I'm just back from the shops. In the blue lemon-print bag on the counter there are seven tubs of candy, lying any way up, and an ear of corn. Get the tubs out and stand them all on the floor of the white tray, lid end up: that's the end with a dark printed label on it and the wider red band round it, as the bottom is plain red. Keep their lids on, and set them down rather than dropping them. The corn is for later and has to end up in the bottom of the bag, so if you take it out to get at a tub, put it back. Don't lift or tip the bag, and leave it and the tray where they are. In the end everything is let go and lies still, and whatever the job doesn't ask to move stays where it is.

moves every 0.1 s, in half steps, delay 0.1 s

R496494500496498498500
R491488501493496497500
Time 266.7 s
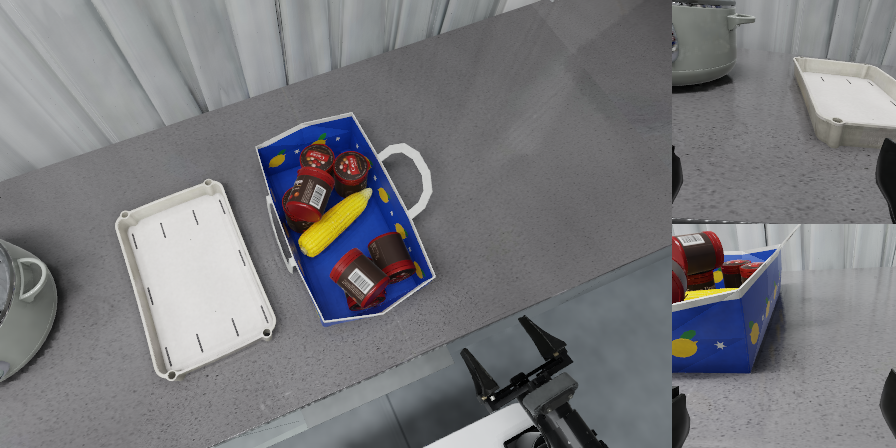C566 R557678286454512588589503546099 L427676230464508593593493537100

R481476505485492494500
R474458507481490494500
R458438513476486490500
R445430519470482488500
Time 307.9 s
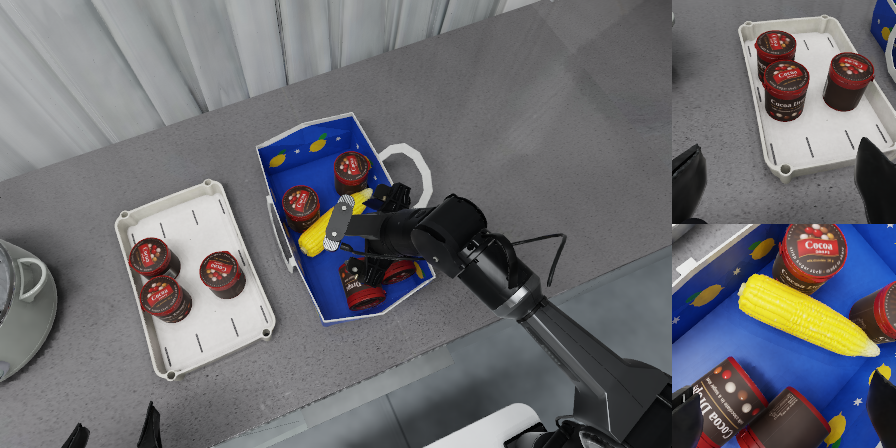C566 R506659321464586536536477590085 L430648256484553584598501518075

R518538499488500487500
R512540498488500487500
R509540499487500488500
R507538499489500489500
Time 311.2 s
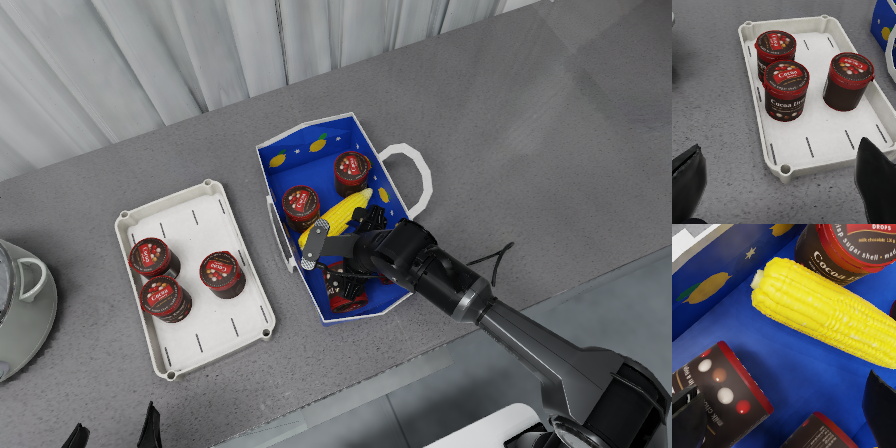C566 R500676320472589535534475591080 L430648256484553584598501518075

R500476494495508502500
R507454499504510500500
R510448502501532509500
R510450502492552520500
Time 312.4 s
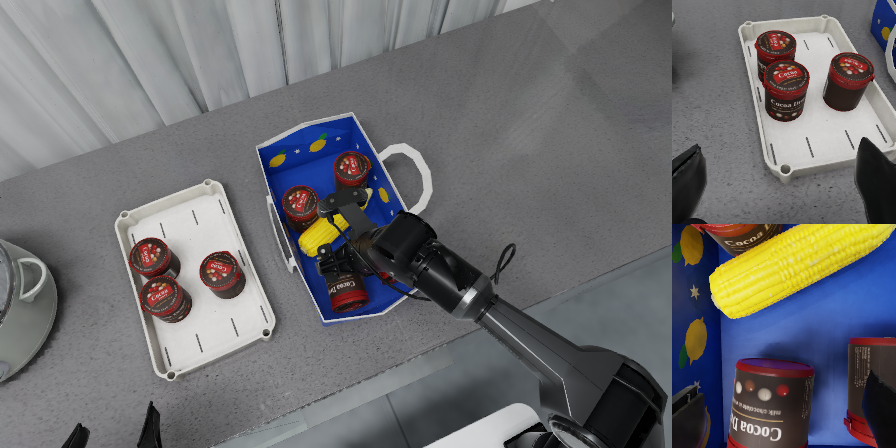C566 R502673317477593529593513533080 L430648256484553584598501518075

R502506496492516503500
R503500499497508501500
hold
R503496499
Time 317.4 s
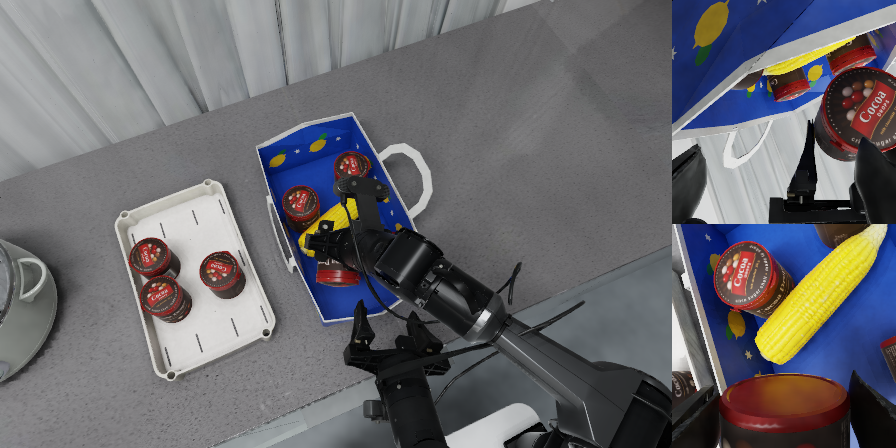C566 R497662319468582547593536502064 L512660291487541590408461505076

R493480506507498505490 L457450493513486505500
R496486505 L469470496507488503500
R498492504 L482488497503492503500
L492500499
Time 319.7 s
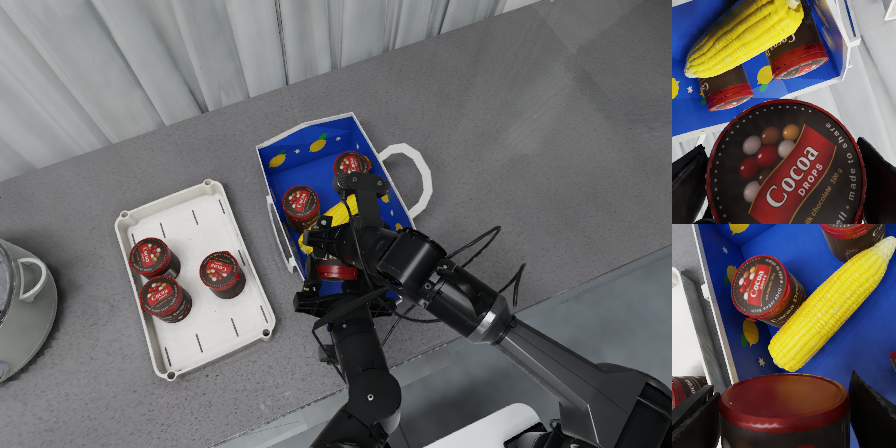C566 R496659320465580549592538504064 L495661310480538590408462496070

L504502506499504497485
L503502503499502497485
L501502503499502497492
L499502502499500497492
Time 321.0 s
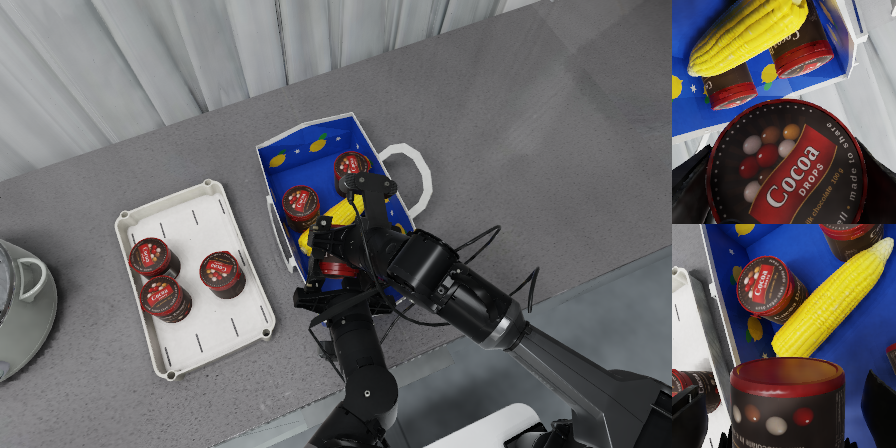C566 R498655318462578549591541505079 L495661311482538591408461498064

R581488444514472508500 L412460488499486523490
R604502445533462492500 L380460497500472500490
R613508447546456482500 L360462505502458475490
R605514454557456471500 L366474517509448441490
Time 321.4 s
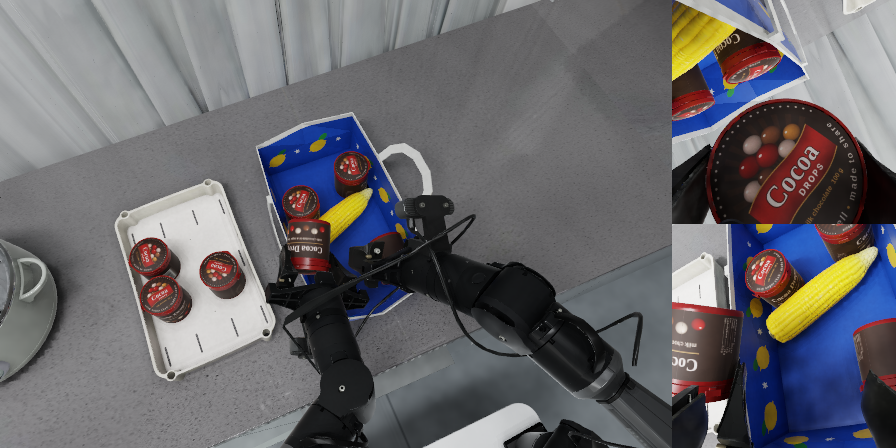C566 R514648308450569552587542526079 L481657312473538588411456492064

R594518461561458467500 L382482525518444419490
R571520473552468467500 L407480527529444402490
R553522481542476472500 L425480530533446397490
R529524492525486480500 L437482533539446395490
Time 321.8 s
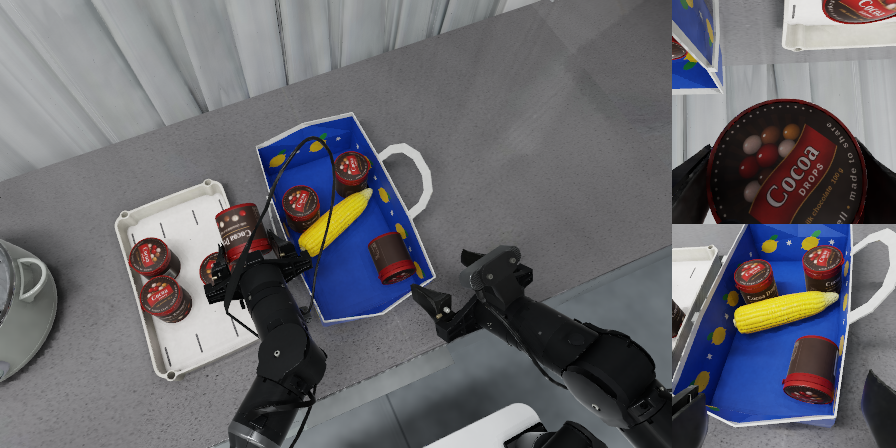C566 R532646300448556564582512556079 L460655316462545581409498458064

R514526502515490485500 L447480535540450396490
R499528508503496493500 L453474537545452395490
R491530511494498498500 L454468538548452394490
R486532514489500500500 L456464540550452393490
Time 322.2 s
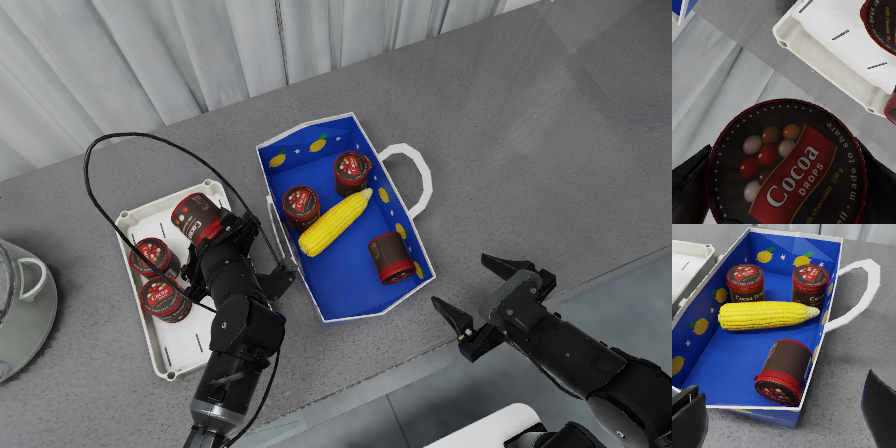C566 R537645298448550569578496562079 L448654321461551577442552437064

R484532513487502501500 L457460541552452394490
R484532513487502501500 L457456541555454393490
R484532513487502501500 L457452541556456393490
R487526512489500500500 L457446541559456392490
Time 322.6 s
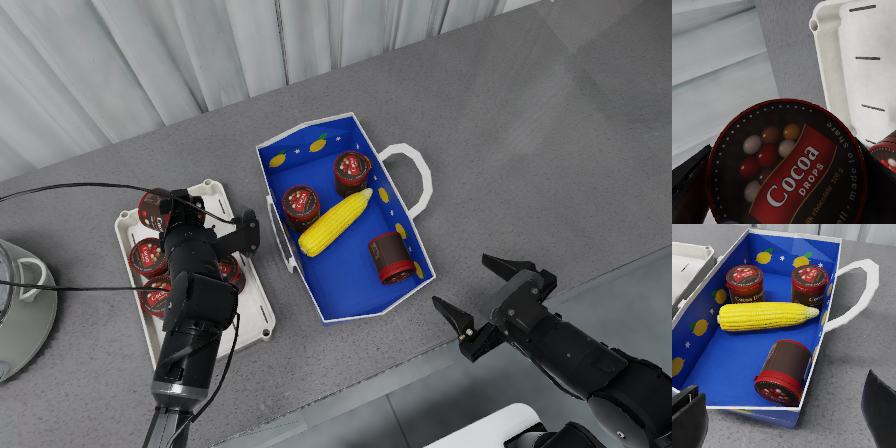C566 R537645298448550569579497562079 L436652326463554576502582443064

R489520506494500500500 L457442541561456393490
R492512503 L457438541563456394490
R497504501 L456436540563458392490
L456438538563458392490
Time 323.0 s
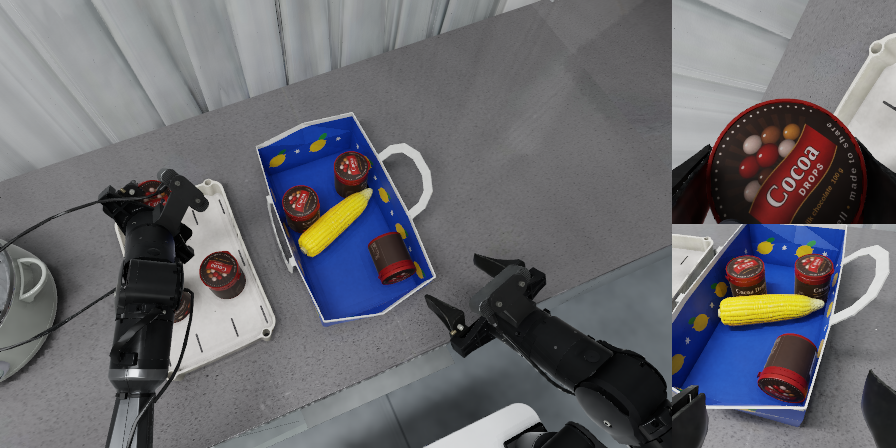C566 R535649299448553567579500562079 L424650331466554577561575474064

L455440536563458392490
L460446534558462400490
L467450532554468410490
L479450526547476428490
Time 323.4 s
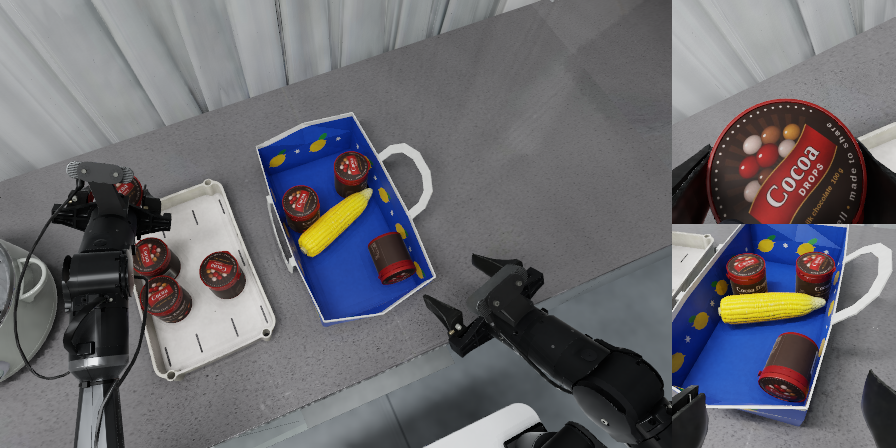C566 R535649299448553567579499562079 L413651335469555578593534512064

L489448521543482442490
L501442520538488459490
L508438518534494471490
L515436517532498481490
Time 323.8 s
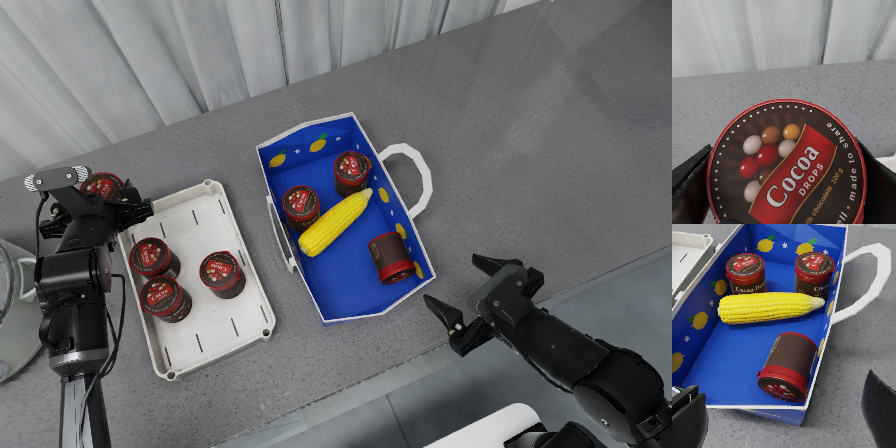C566 R535649299448553567579499562079 L407653336472557578595507529064

L517434516529502488490
L520434515527504492490
L520434515526504493490
L519436512526504493490
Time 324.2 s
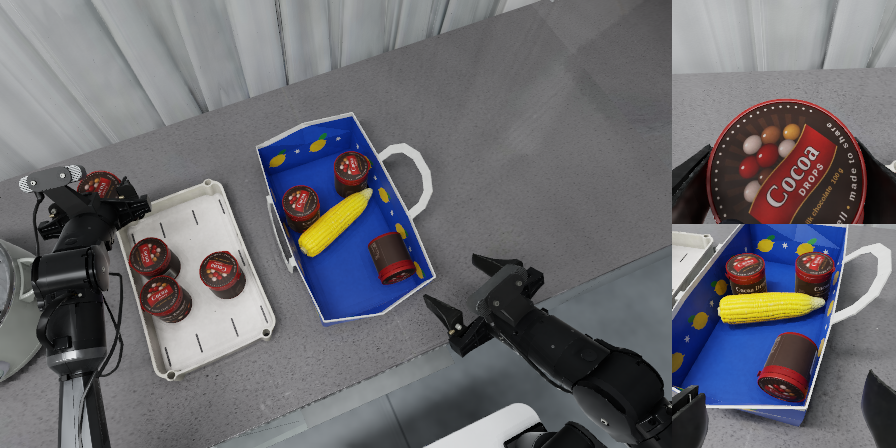C566 R535649299448553567579499562079 L407653336472556578595503531064

L519436512526504493490
L517440511524504495490
L512448507520502498490
L507460503515502500490
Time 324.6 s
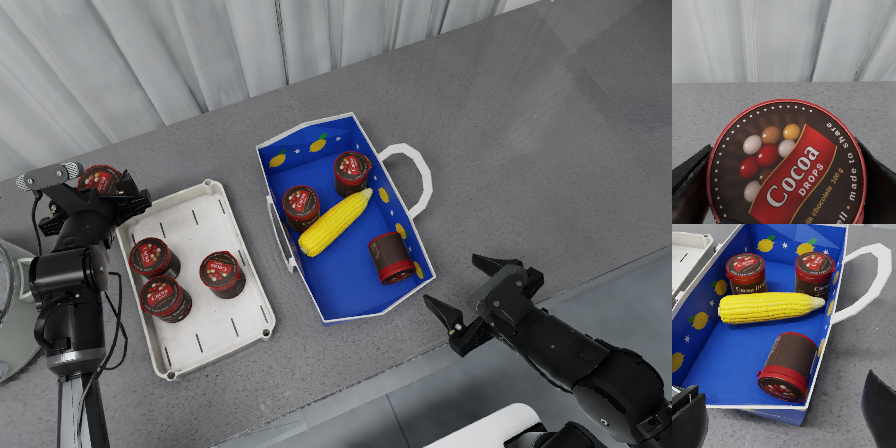C566 R535649299448553567579499562079 L408650338475552581595499531064

L506476502508502501490
L504494502
L502506501
L502506501
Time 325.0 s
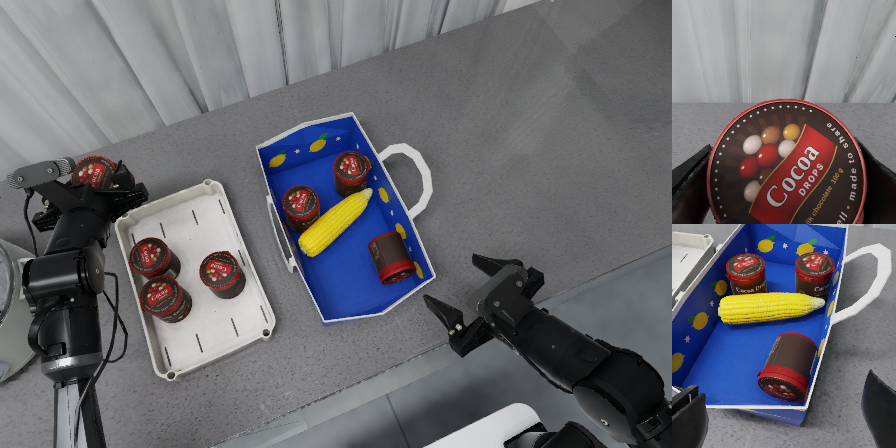C566 R535649299448553567579499562079 L409645338475547584595497530064

L502506501
L502506501
L502506501
L500506500
L500506500
L499506502
L500504500
L500504500
hold
L500504500
L500504500
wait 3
L499526502494500498490
L498548504488498497490
L500580504478500495490
L499606502468500493490
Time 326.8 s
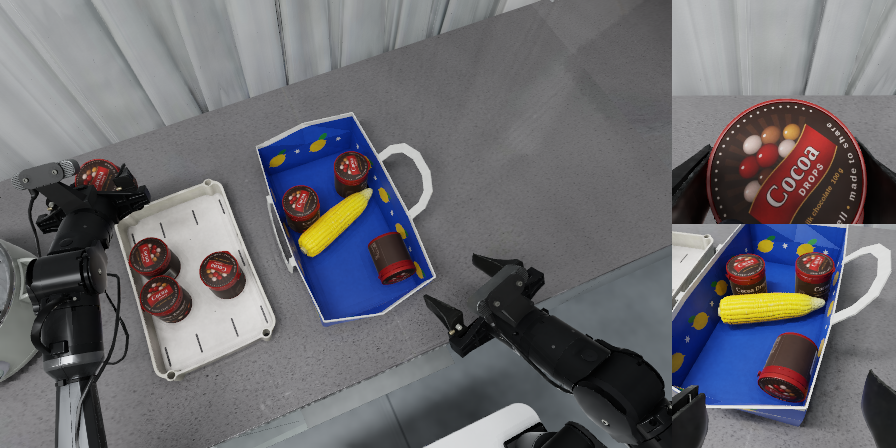C566 R535649299448553567579499562079 L409649338476550583595497530064

L499628497463498491490
L500638494460498492490
L501624492468498493490
L501612492474498494490
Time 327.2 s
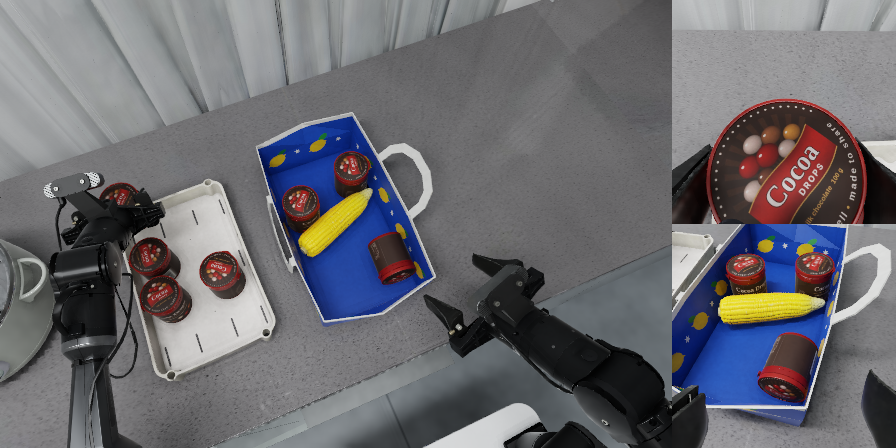C566 R535649299448553567579499562079 L409669338478566572595499531064

L500590496484498496490
L497572501494500498490
L497542507502500501490
L498520510506500500490
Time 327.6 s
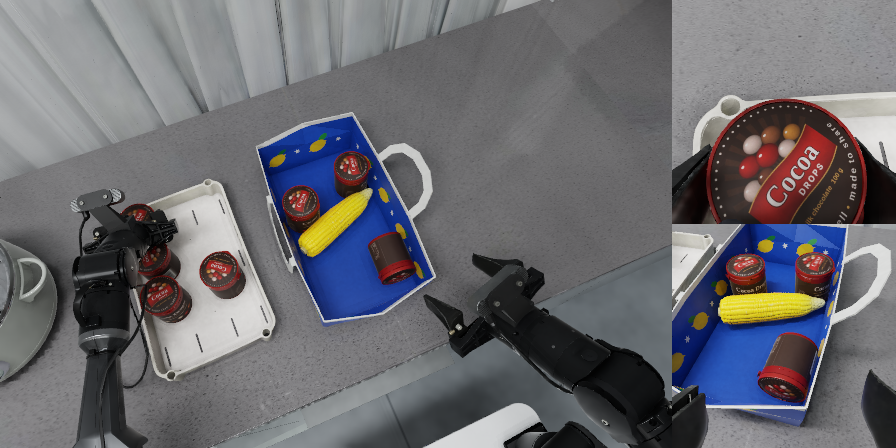C566 R535649299448553567579499562079 L409683337479572566595500530064

L498510506504498502514
L500512500500498500512
L500514496496498498507
L499514493
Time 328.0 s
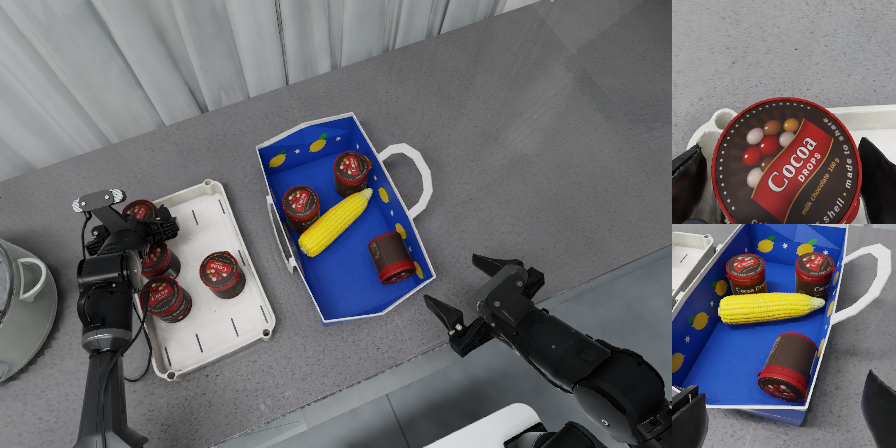C566 R535649299448553567579499562079 L409683339479569569595499530075

L499516493
L499514493
L499506491492498499500
L499496487492498499500
L503468486492506510500
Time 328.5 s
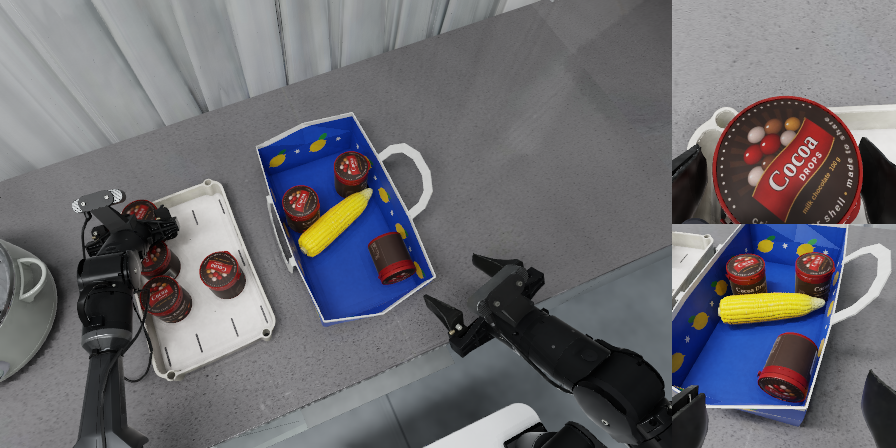C566 R535649299448553567579499562079 L409684338479570569595499531075

L509442489494514519500
L536424491492530529500
L560414490492542536500
L607422487493554523500
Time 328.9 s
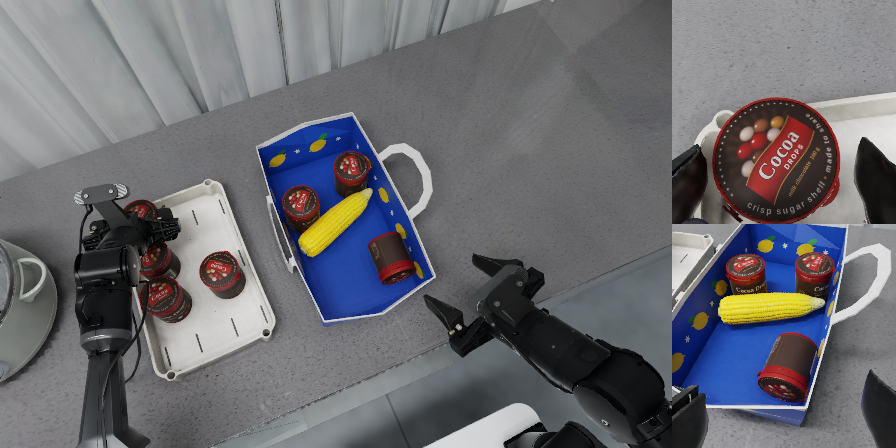C566 R535649299448553567579499562079 L412678337479571567597509521075

L645436484491558507500
L674450480493560486507
L691460476493560474507
L698468475495564470500
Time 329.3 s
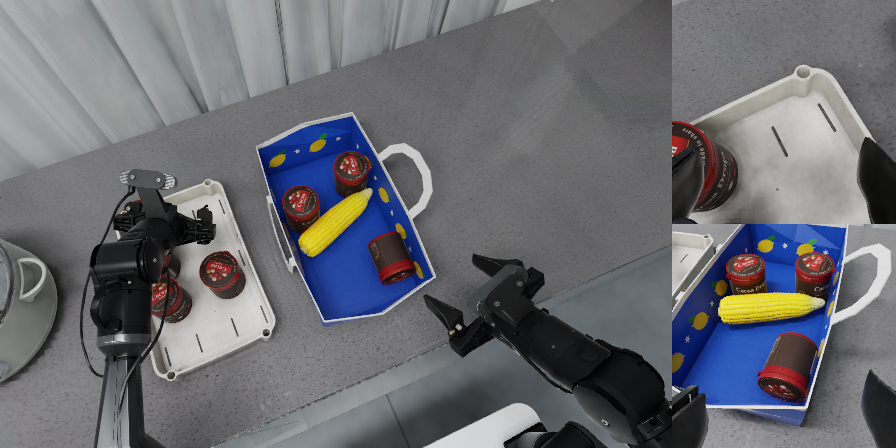C566 R535649299448553567579499562079 L435669335498574568599512490080

L701472472497566471500
L701482468501576481511
L701496463506584490511
L699514458512592496505
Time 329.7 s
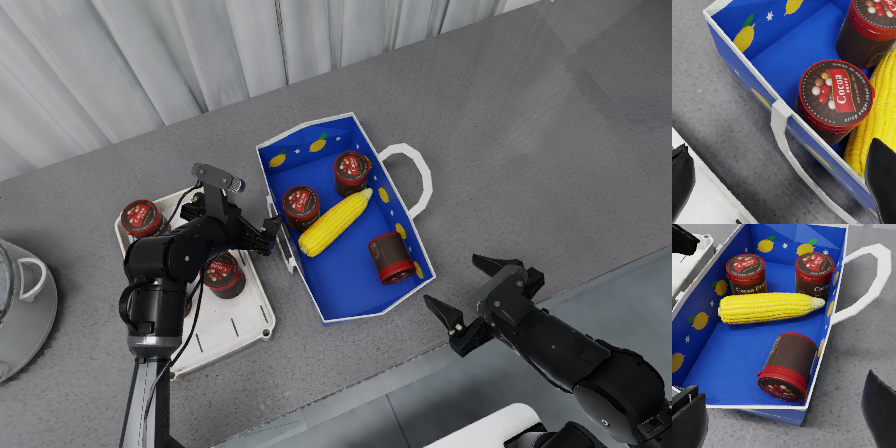C566 R535649299448553567579499562079 L466664332531572562589501455090

L698520453518594499500
L686520453519586495500
L673518452520578489500
L641512456516562487500
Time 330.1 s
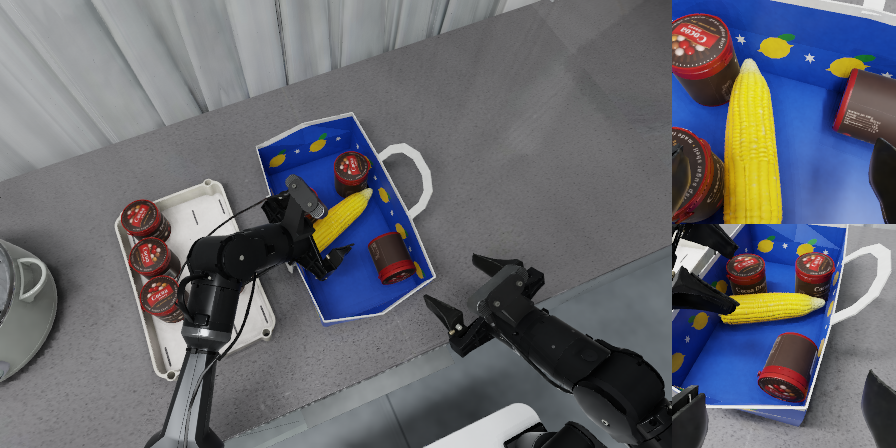C566 R535649299448553567579499562079 L496669326556567548558509419092

L615506461512550486500
L583496467508534486500
L560490470503526486500
L538486476501518487500
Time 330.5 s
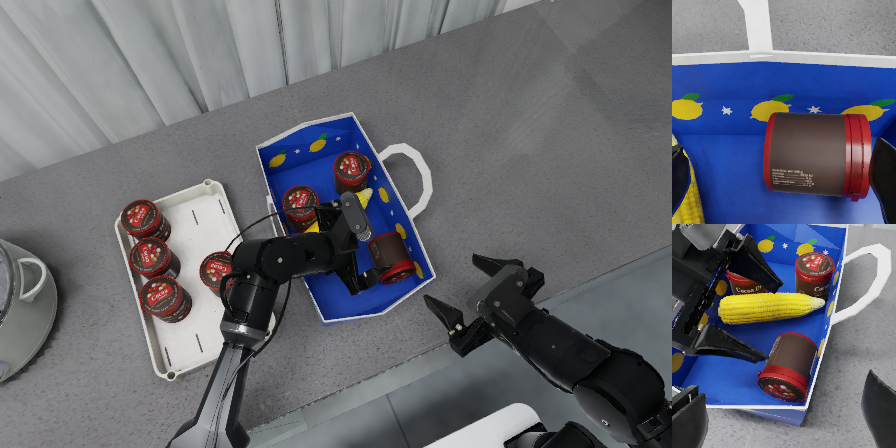C566 R535649299448553567579499562079 L512672322568562539538516409092

L527488481496512488500
L520488482496510488500
L519488484495508487500
L518488483495508487500
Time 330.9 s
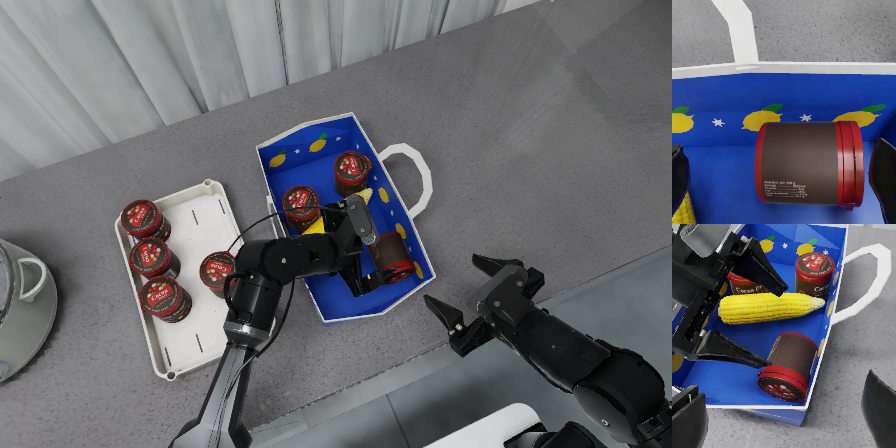C566 R535649299448553567579499562079 L514672322569561538535517408092

L518488483494506489500
L514492486495506491500
L509496489496506494500
L506498491497504497500
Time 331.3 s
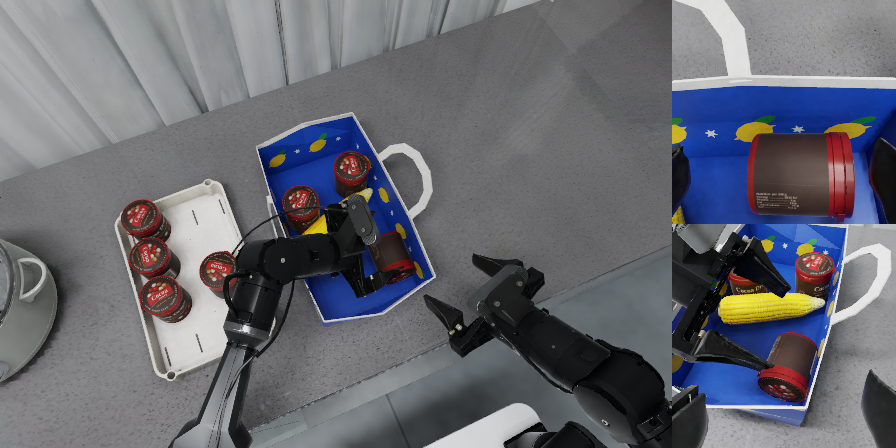C566 R535649299448553567579499562079 L515670321572559536534515407092

L504500495
hold
hold
hold
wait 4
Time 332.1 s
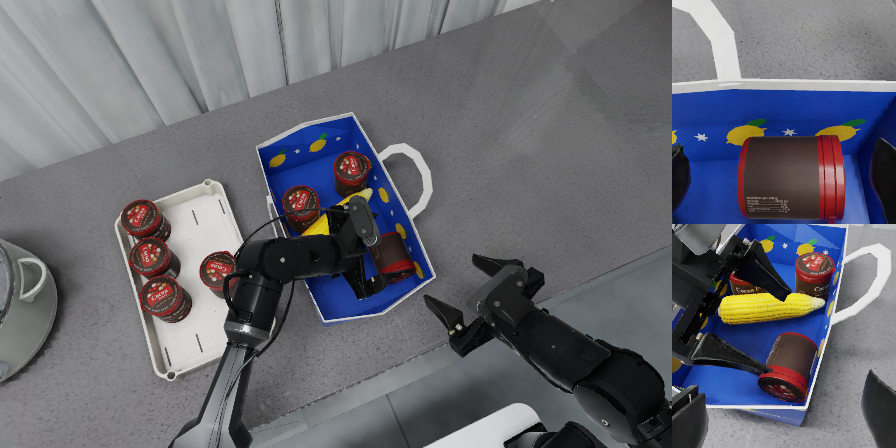C566 R535649299448553567579499562079 L516670320574558534533513407092

hold
R485490505500494500500 L510500502498500495500
R471480508499488497500 L520502504494500489500
R439468516500472496500 L533522505487502484500
R416464522499462493500 L541542506482504482500
R382450525504444495500 L534566501483504489500
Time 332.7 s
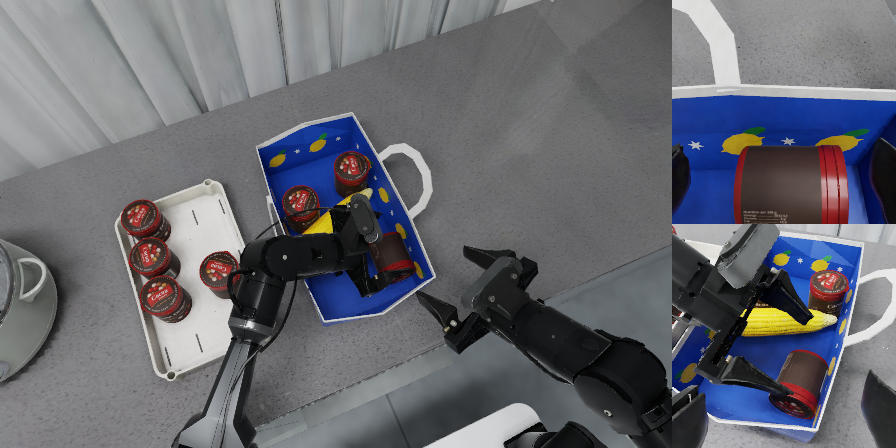C566 R529643301442552563573498569079 L519673321577555532533508406092

R359440527507430499500 L522580498484506496500
R347420520520418510500 L511564500491502501500
R342408511527410519500 L506546507
R350396502537410532500 L505522504
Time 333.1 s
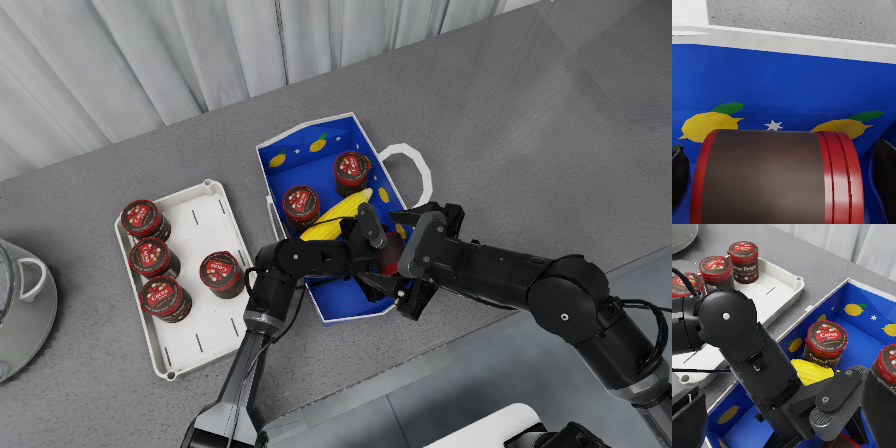C566 R506634307423550539541492591079 L522685321579556525531499405092

R360386493543412543500 L504506502
R389390485540424551500 L503498499503500499492
R417394477537436552500 L503496499503500499492
R449410471527452545500 L503492499503500499485
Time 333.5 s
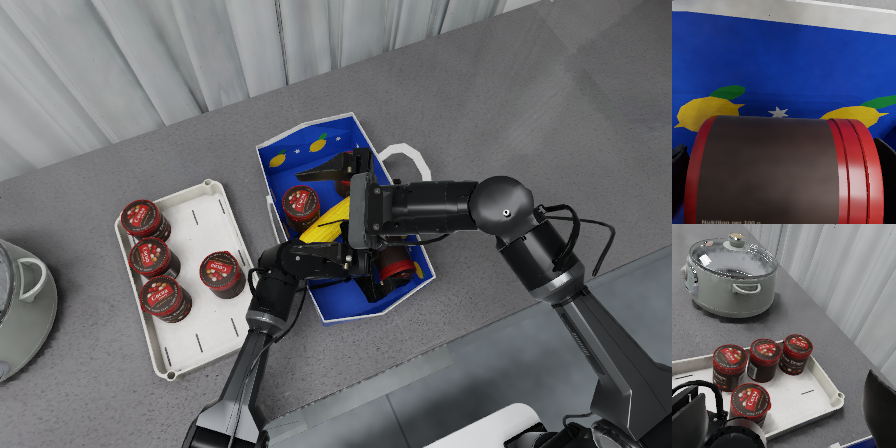C566 R483622313405529511503473596079 L522688321578557525531499405087

R471420465519464538500 L503488499501500498485
R492434460508474527500 L503488499501500498485
R503444456502482520500 L503488499501500498485
R511452453498484516500 L497462497502498494492
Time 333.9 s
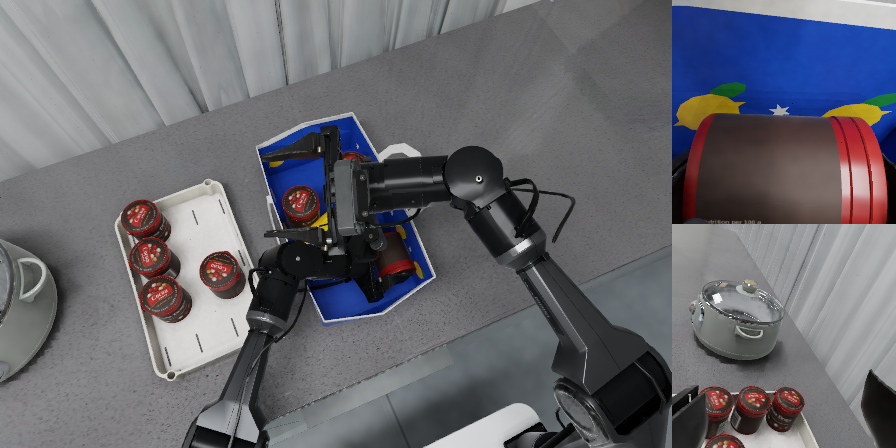C566 R476616315401516501495462592079 L522689321578557526532499405075

R511454453497486514500 L493436497504498491492
R513456453497486514500 L472418495501494487492
R513456453497486514500 L454408492497490486490
R510460459497488512500 L420398489487482479490
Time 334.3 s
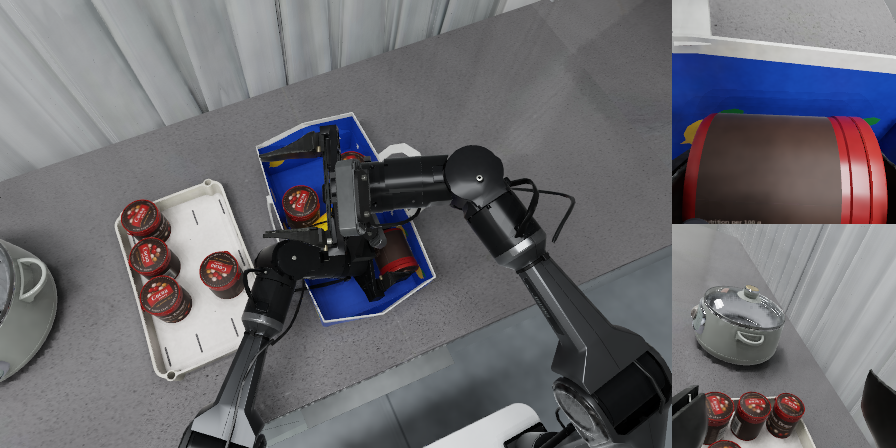C566 R476615313401514499494462592079 L521681321580553527533499406075

R509472473497492507500 L398394491478476476490
R505486487498496506500 L382392488465472464490
R502496496 L374392485458468455490
L371394482460466449490
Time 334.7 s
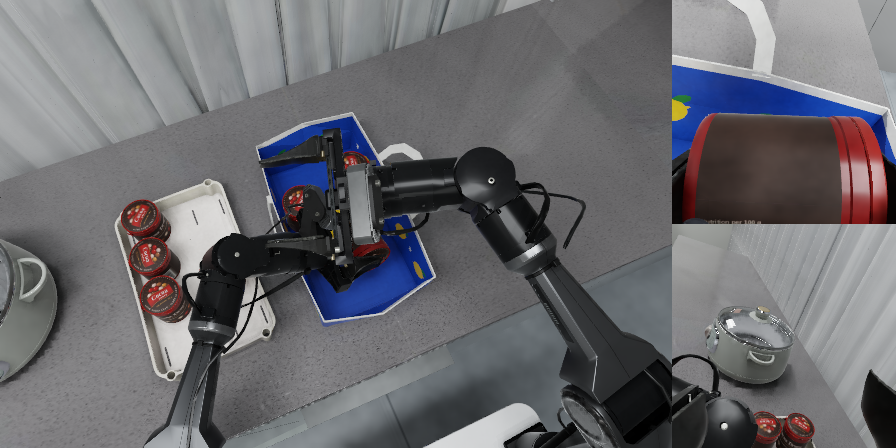C566 R477610309401509495492462592079 L505663320583545534545482413075

L371394482464464446490
L375392484474462448490
L376392486479460450490
L381388486475452444490
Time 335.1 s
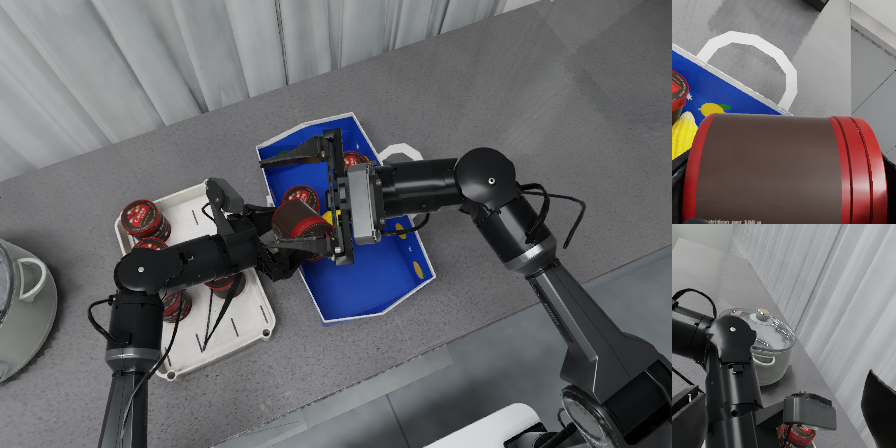C566 R477610309401509494492463592079 L483645318583529547556455430075

L383386491471446439490
L403390484466452430490
L422396479464460425490
L459420474471478434490
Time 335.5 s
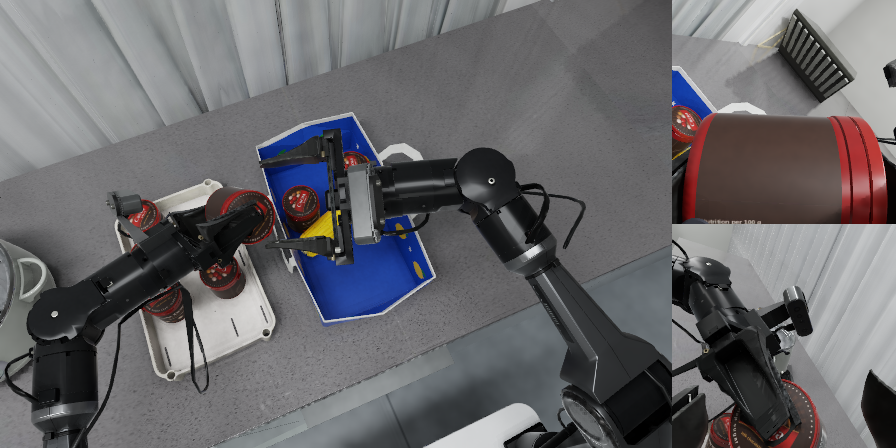C566 R477610309401509494492463592079 L466624314572512568555429455075

L485442474478492448490
L500470483486500466490
L501488492489502478490
L499504502492502488490
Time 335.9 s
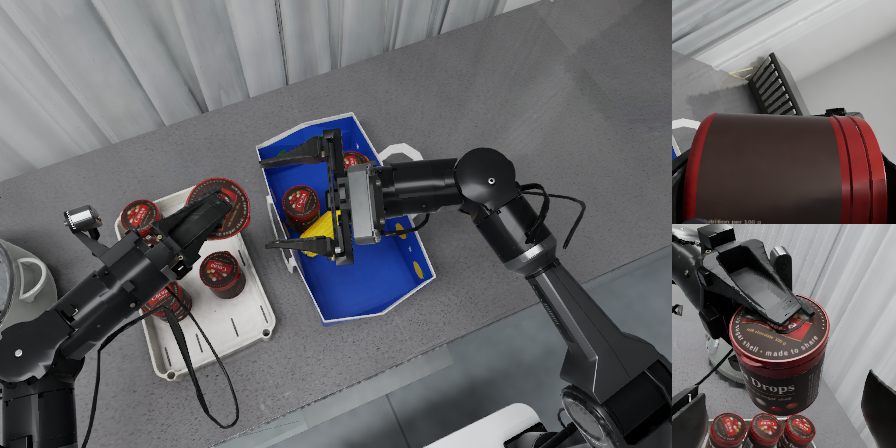C566 R477610309401509494492463592079 L463611309568501573537413466075

L499514508494502493490
L497518512494502493490
L497518514493502495490
L497516514495502496490
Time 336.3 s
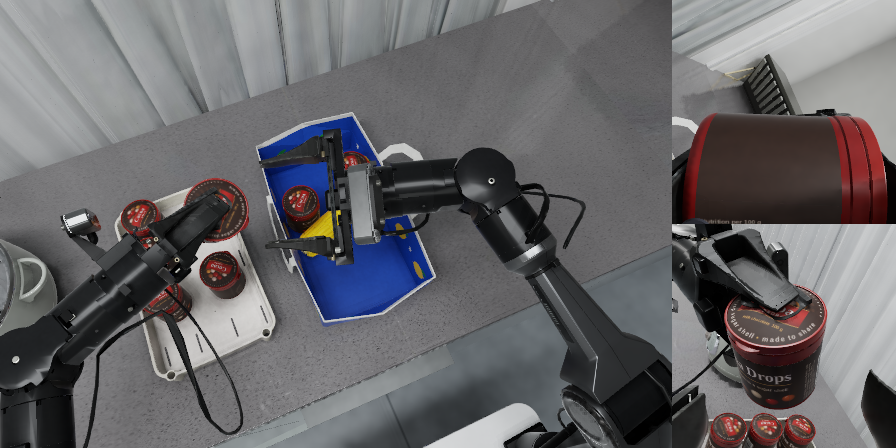C566 R477610309401509494492463592079 L463610308568500574535412467075

L497516512495502496490
L497516512
L498514510
L499512508
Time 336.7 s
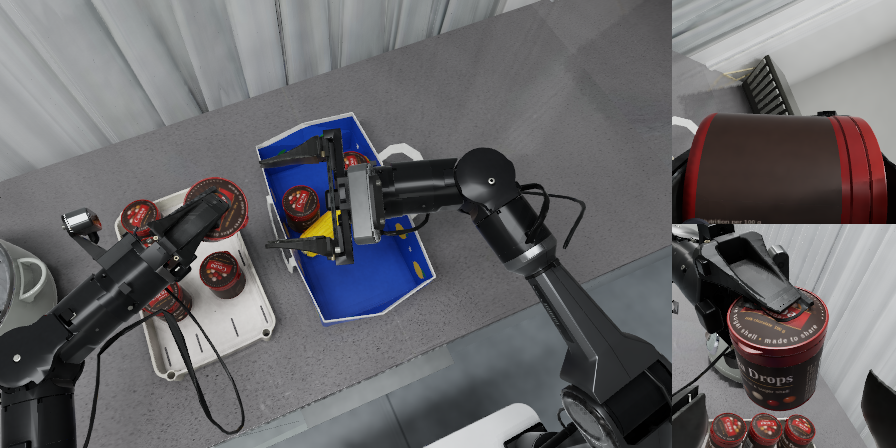C566 R477610309401509495492463592079 L463611309568500574534411468075

L500506504
hold
L501496498
L501494498
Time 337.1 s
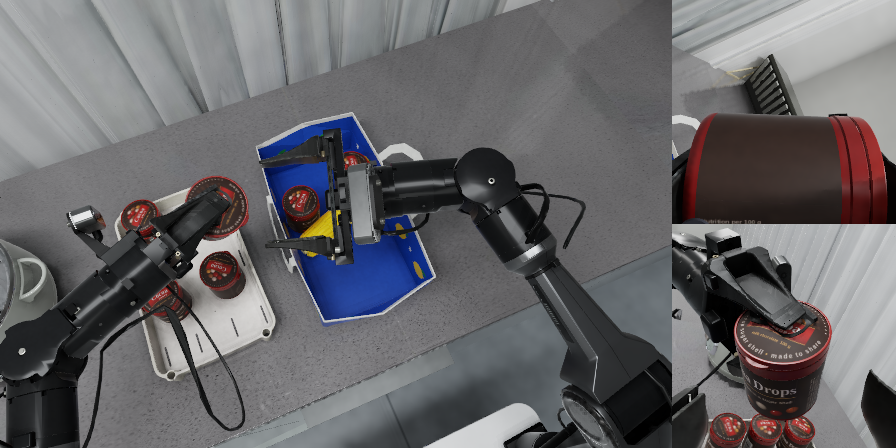C566 R477610309401509495492463592079 L463613310568500574533411470075

L501496498
L501496498
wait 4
R489498500499494502500
R478496500500488504500
R459488494503478508500
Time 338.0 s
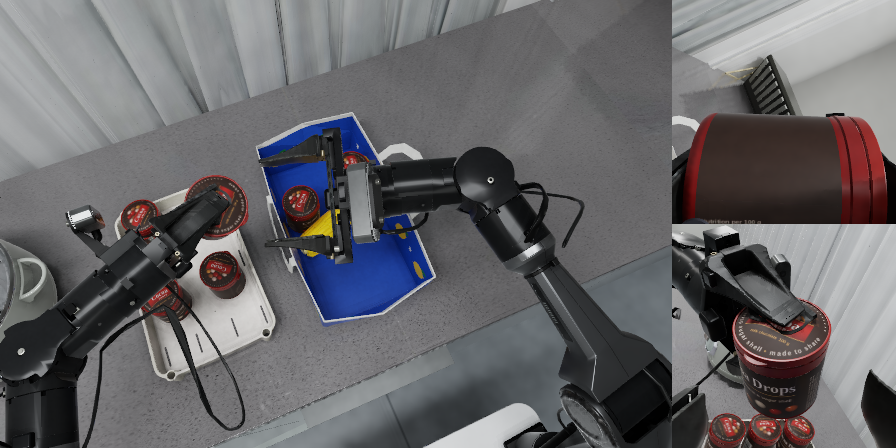C566 R476610310400508494492463592079 L463612310568500574533411469075

R445484482505468509500
R441486474506472507500
R444490468504478502500
R454494470501486498500
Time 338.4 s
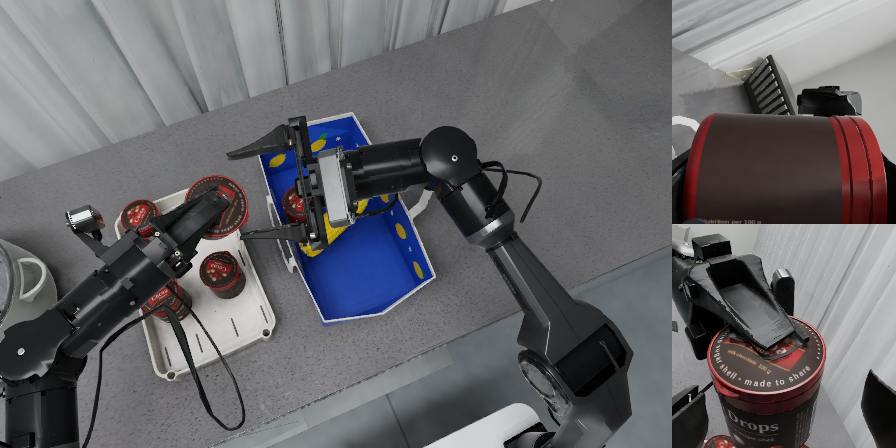C566 R468609310402504483483460590079 L463612310568500574533411469075

R463498474499490497500
R480500481499494497500
R493498486
R500494489503498499492
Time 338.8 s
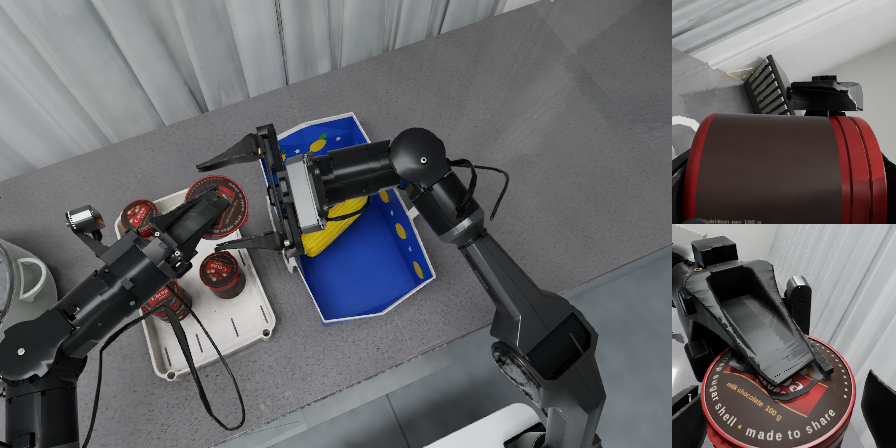C566 R462610308403505478478461589079 L463612310568500574533411469075

R501490487503498499492
R501490487503498499485
R501490487503498499485
R502492490502498501485
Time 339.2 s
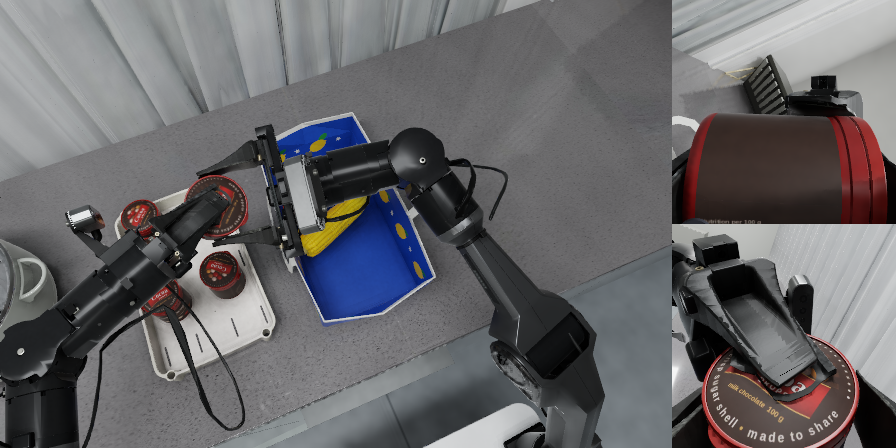C566 R461610307403506477477461589065 L463612310568500574533411469075

R500492494502500501485
R500494494502500501492
R502494496502500501492
R504488495501500503492 L499508502499500502517
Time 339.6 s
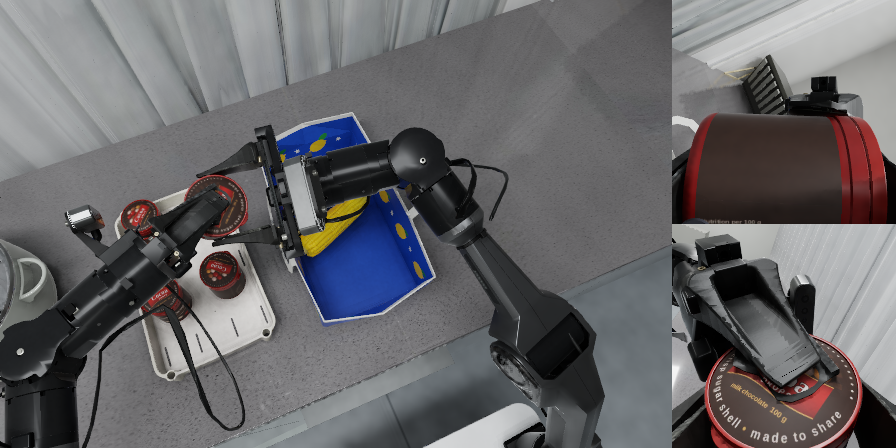C566 R462610307403506477477461589064 L463612310568500573533411469075

R504480495500500504490 L499514502497500503517
R505476493500500506490 L498520504496500505510
R506470491499500508490 L498526506495500507500
R504476495499500508490 L490526494494502504500
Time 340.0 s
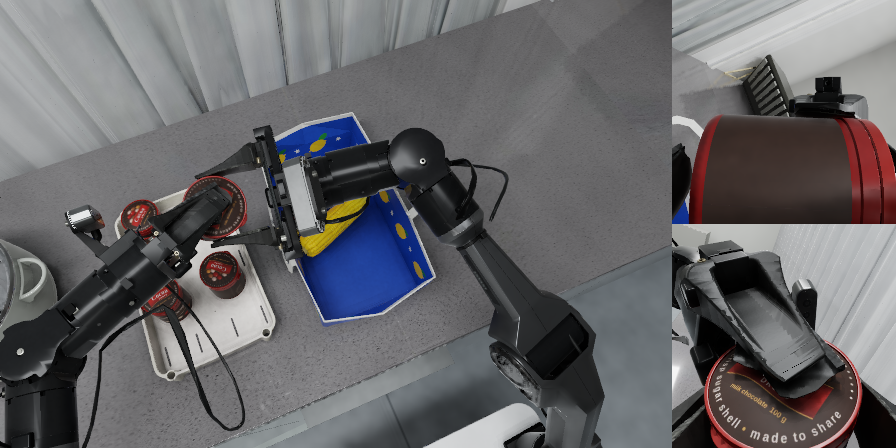C566 R461609306403506477477460589064 L463612310568500573533411469090

R506476496499500508490 L480524479
R506478496500502506490 L459530462492496503500
R505478498500502506490 L443534449489488506500
R503490497494504500490 L432554433483472526500
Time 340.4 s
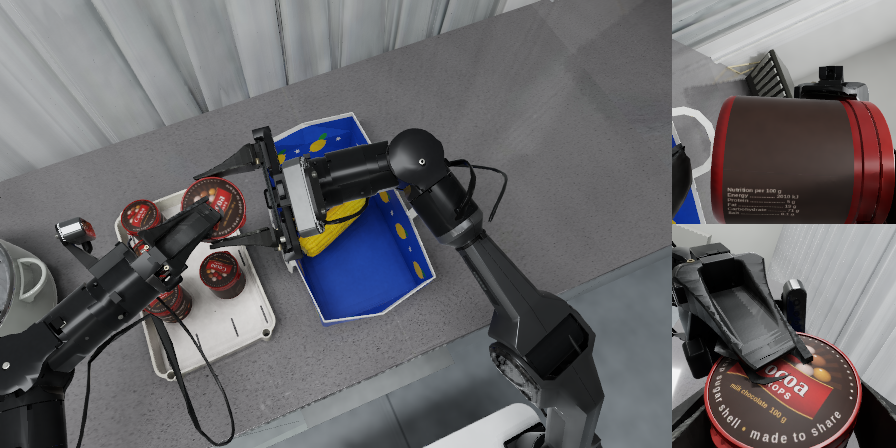C566 R461609306403505476476461589064 L460613305568502573534411471091

R502500496488508493490 L426576422476460544500
R493528497476518479490 L419602407470448568500
R482554501468526467490 L409616400469440582500
R472596510455542456490 L405618394474442591500
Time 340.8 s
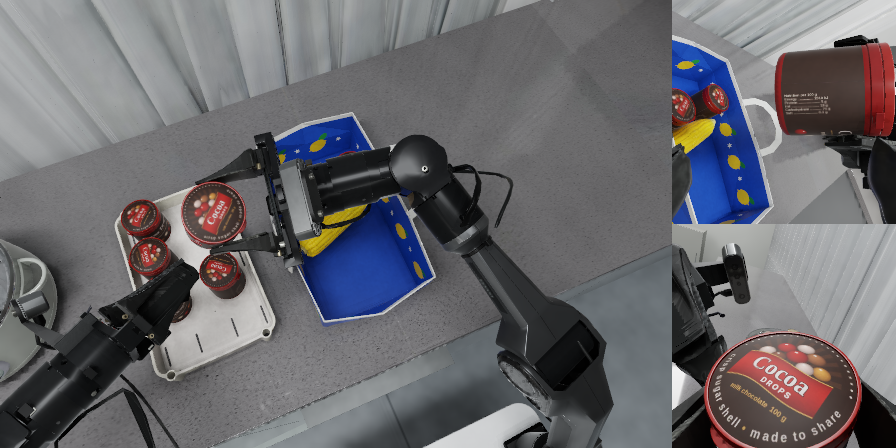C566 R461611304402510480478469593064 L451621288550525583561422487091

R465624516446556448490 L401614393479446593500
R463636517440570456490 L406608403484458593500
R465636518440580467490 L412602414486468592500
R459620511453580489490 L424584437489480580500
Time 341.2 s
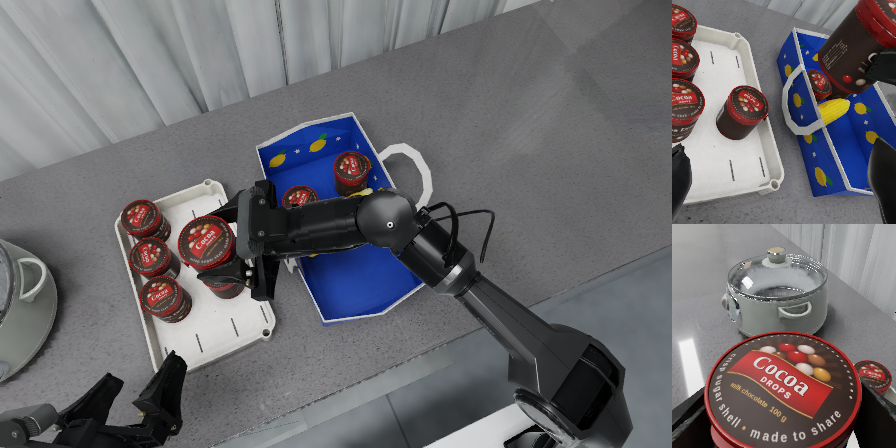C566 R455632303406535501503504600064 L441637266512550586591461510091

R455600503465578507490 L432568455491486570500
R451576493496556520490 L444546479496490552500
R448556483524534527490 L452532496499492540500
R452524480550508525490 L461516512502494527500
